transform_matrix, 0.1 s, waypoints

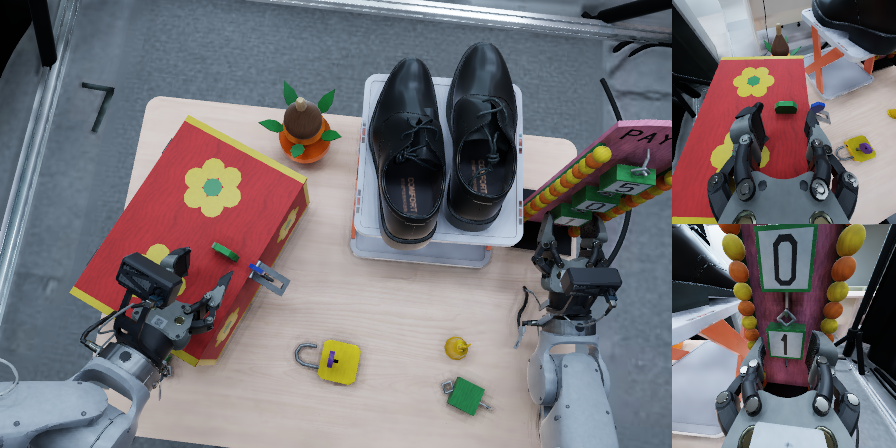R 480 -327 137, 97 9 21, 9 -100 0, 60. L 331 188 200, 86 -34 -38, -37 -93 0, 52. Camera 230 0 943, 24 3 -97, 12 -99 0
right matrix: -0.214 0.090 0.973 0.480 -0.016 -0.996 0.089 -0.327 0.977 0.004 0.215 0.137; gripper: 0.060
left matrix: 0.350 -0.368 0.862 0.331 -0.137 -0.930 -0.341 0.188 0.927 0.002 -0.375 0.200; gripper: 0.052

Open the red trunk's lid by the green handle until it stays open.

right matrix: -0.213 0.093 0.973 0.480 -0.016 -0.996 0.092 -0.326 0.977 0.004 0.213 0.136
left matrix: 0.346 -0.372 0.862 0.331 -0.136 -0.928 -0.346 0.188 0.929 0.003 -0.371 0.200
